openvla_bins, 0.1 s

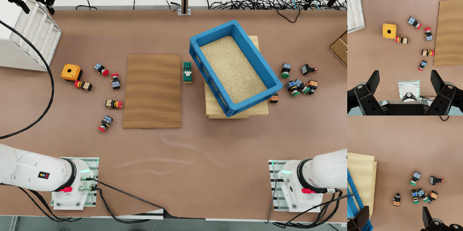R 533 -403 777, 3 35 94, 99 -11 1, 89. L -474 -366 744, 0 42 91, 100 7 -4, 89. Camera 1036, -2 -31 -95

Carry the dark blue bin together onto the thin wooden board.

124 130 127 128 128 128 255 138 130 127 128 128 128 253
